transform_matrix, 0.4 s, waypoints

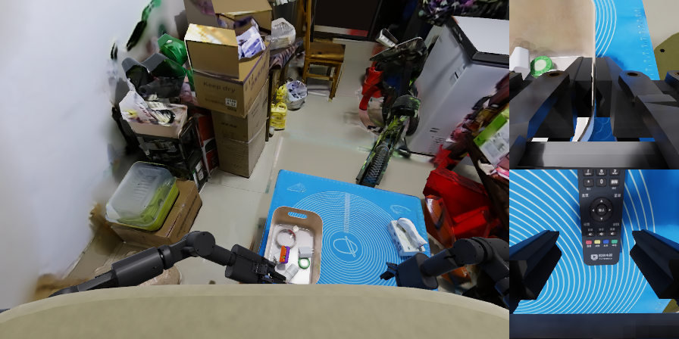R 337 -447 73, 0 15 -99, -99 15 2, 60. L 355 -84 113, -11 -76 -64, -97 22 -10, 3. Base. Camera 121 0 969, 64 0 -77, 0 -100 0
right matrix: -0.149 -0.989 0.004 0.337 -0.977 0.147 0.152 -0.447 -0.151 0.019 -0.988 0.073; gripper: 0.060
left matrix: -0.223 -0.969 -0.108 0.355 -0.606 0.224 -0.764 -0.084 0.764 -0.105 -0.637 0.113; gripper: 0.003
base: 0.000 0.000 0.000

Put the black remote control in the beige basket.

right matrix: -0.122 -0.992 0.008 0.321 -0.983 0.122 0.136 -0.474 -0.136 0.009 -0.991 0.072
left matrix: -0.224 -0.969 -0.108 0.355 -0.605 0.225 -0.764 -0.084 0.764 -0.106 -0.636 0.113; gripper: 0.000
base: 0.000 0.000 -0.001
